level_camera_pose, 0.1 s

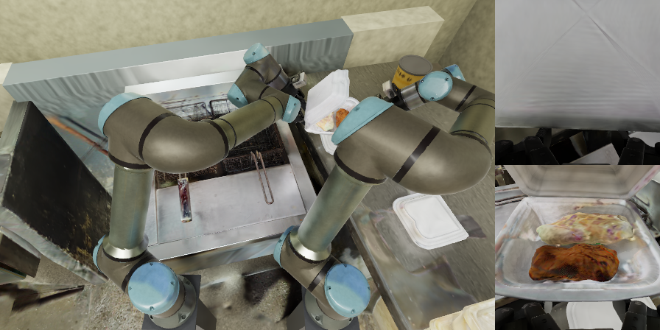R 384 759 714, -69 71 13, 18 0 98, 69. L 208 764 745, 63 76 -12, -18 0 -98, 69. Camera 982, -1 82 57, 100 1 0
R596690428431571513518500598069 L552691436563576488482500402069

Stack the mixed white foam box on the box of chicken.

R598693431430571511515500599069 L554694437564577490484500401069
